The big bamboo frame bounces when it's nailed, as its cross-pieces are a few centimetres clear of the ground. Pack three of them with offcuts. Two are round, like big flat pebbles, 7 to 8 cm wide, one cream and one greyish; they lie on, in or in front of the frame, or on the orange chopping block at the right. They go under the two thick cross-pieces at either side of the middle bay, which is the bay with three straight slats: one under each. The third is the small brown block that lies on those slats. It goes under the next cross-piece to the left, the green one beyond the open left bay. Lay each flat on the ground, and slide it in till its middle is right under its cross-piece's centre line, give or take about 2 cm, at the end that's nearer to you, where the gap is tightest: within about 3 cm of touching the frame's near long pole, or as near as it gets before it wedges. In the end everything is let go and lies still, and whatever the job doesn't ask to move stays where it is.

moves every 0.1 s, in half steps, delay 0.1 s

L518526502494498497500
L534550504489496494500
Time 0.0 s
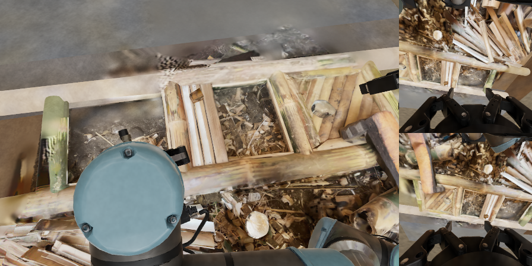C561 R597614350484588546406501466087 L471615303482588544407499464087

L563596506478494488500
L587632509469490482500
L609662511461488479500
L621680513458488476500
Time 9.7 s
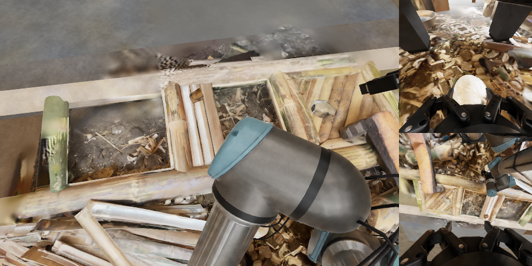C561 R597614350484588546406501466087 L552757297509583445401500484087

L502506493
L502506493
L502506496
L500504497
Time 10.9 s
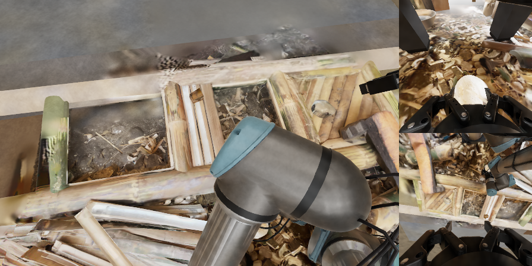C561 R597614350484588546406501466087 L552758296509583445401500484080

L500498500
hold
L497468503500498500490
L496440504500494500490
L493392507500490500490
L490356510500486500490
L487330509500482500490
L485314511500482500490
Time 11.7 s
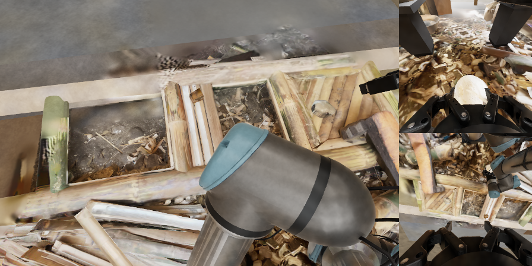C561 R597614350484588546406501466087 L551750297510583445402500481080

L470314520500480500490
L455316531500480500490
L420346558501472499490
L388374580501462499490
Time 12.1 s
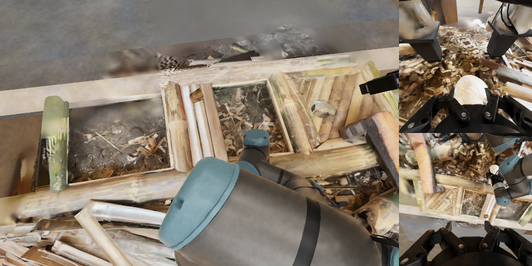C561 R597614350484588546406501466087 L548726299515583446404499472080

L358414600501458499490
L335446613501456499490
L322470623500456500490
L313484625500456500490
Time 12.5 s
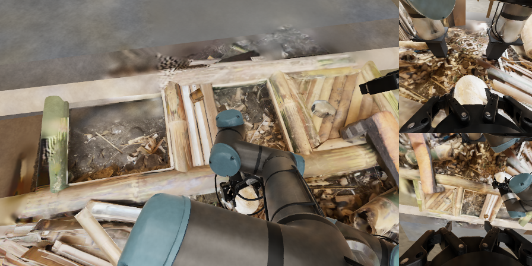C561 R597614350484588546406501466087 L533714310524583450410500457080

L310492628500456500490
L307496628500456500490
L306498629500456500490
L306498629500458500490
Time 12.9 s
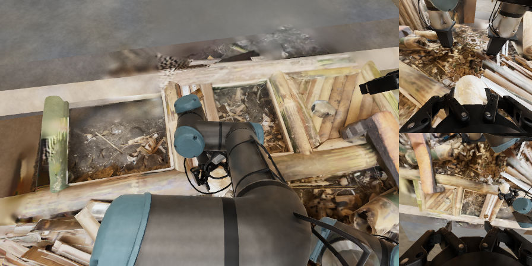C561 R597614350484588546406501466087 L511713326533583455419500441080

L306500629500458500490
L306500629500458500490
L306500629500458500490
L306500629500456500490
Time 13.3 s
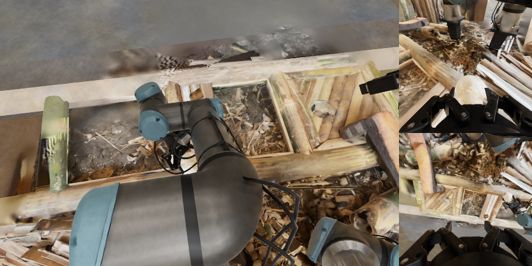C561 R597614350484588546406501466087 L488713342540583461431500428080

L309504629500454500490
L309508629500450500490
L333538614500454500490
L355568600500460500490
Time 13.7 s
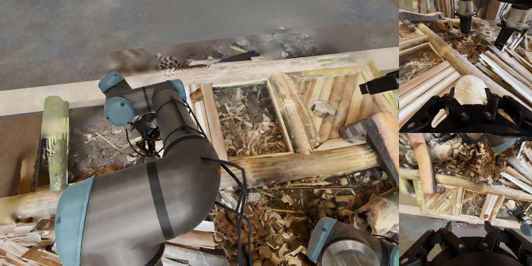C561 R597614350484588546406501466087 L468713356546583468444500417080

L400610569500468500490
L439644546500476500490
L472660523500482500490
L495666510500484500490
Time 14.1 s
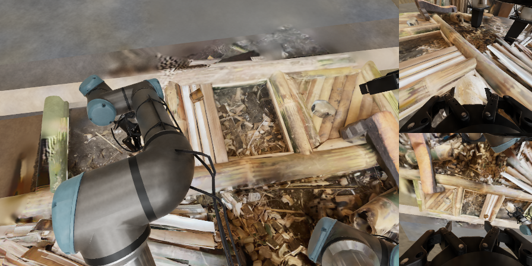C561 R597614350484588546406501466087 L452725367551583477459500409080

L507646502500488500490
L512626495500490500490
L512598495500494500490
L509578495
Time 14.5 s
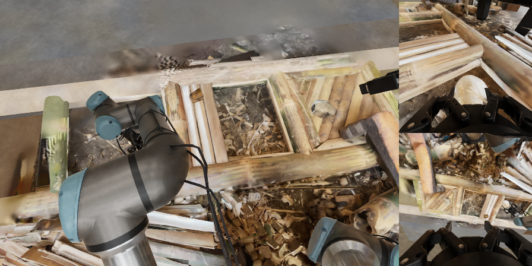C561 R597614350484588546406501466087 L452741368552583479463500407080

L507564496
L506556497
L506552497
L506550497
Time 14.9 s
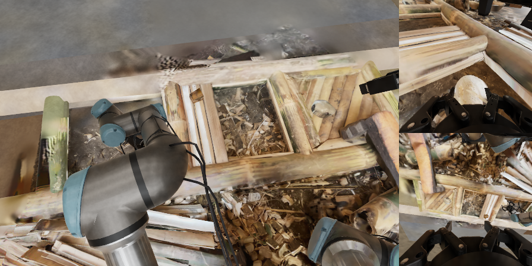C561 R597614350484588546406501466087 L453752368552583480465500406080

L504536499
L503524497
L501514499
L501508499
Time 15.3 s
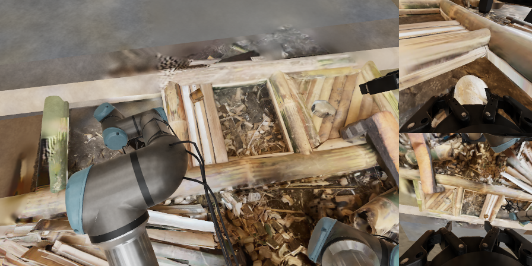C561 R597614350484588546406501466087 L453756368552583480465500406080

hold
hold
hold
hold
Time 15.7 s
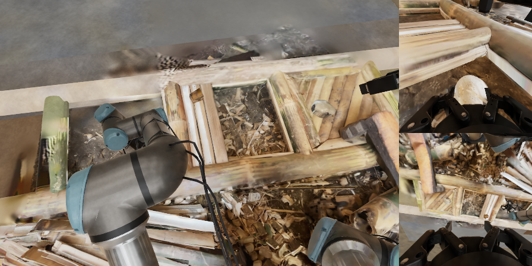C561 R597614350484588546406501466087 L453757367552583480465500406080

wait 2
L500498500500500500514
L500498500500500500508
L500498500500500500508
L500498500500500500508
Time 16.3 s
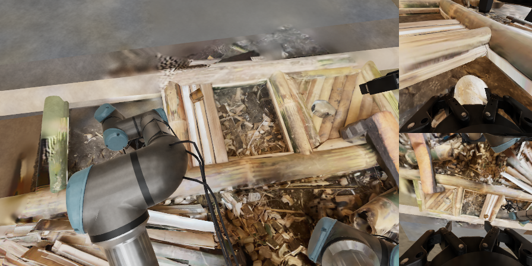C561 R597614350484588546406501466087 L453757367552583480465500406080

L500498500500500500508
hold
hold
hold
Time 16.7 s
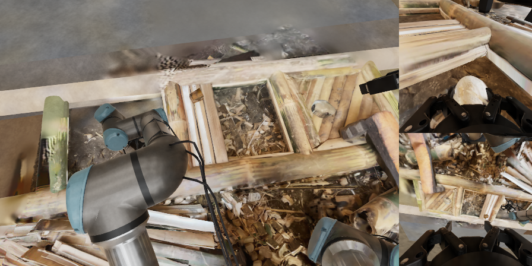C561 R597614350484588546406501466087 L453757367552583480465500406087

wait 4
L474498510
L451496518
L424494530
L407496532
L404496532
L406496531
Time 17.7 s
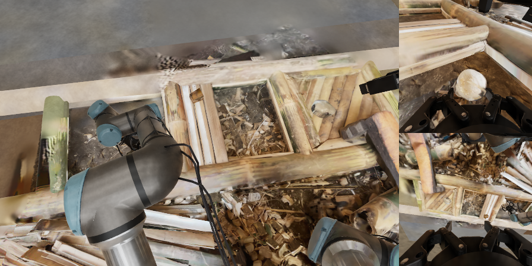C561 R597614350484588546406501466087 L446755371552583480465500406087

L430500522499500499460
L453502514499500499460
L473504506499500499460
L486504502
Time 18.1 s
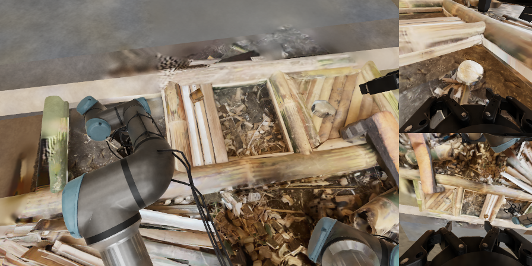C561 R597614350484588546406501466087 L437755374552583480465500406082

L493506498500500500460
L496506498500500500466
L499506499500500500480
L499504499500500500481
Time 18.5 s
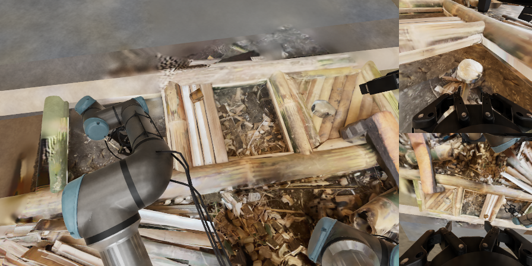C561 R597614350484588546406501466087 L436755374552583480465500406047

L500502500500500500488
hold
hold
hold
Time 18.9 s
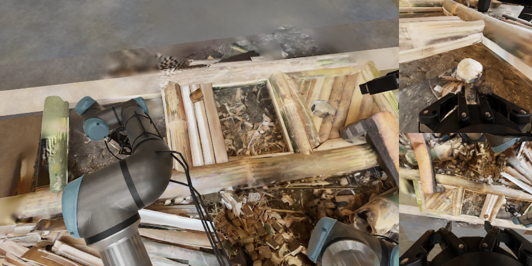C561 R597614350484588546406501466087 L436755374553583480465500406028

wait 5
L510502496
L522504491
L533504488
L539502486500500497500
L552500482498500489500
L562500478494500481500
